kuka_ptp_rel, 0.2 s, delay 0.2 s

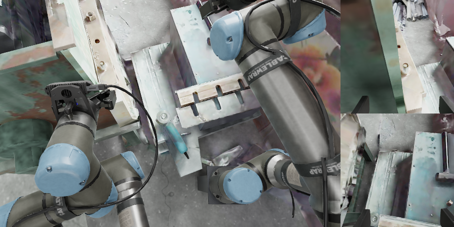R joints -64 -78 -95 -68 93 1, 521 -162 451, 44 25 -86, 44 -90 -4, 88. L joints -68 -19 -133 -64 84 12, 264 210 413, 80 19 -57, 16 -98 -9, 88. Camera 13 -16 911, 34 -1 -94, 0 -100 2

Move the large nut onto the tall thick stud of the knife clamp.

R: PTP_REL {A1 3.63, A2 -10.66, A3 7.13, A4 5.64, A5 4.81, A6 -6.35}
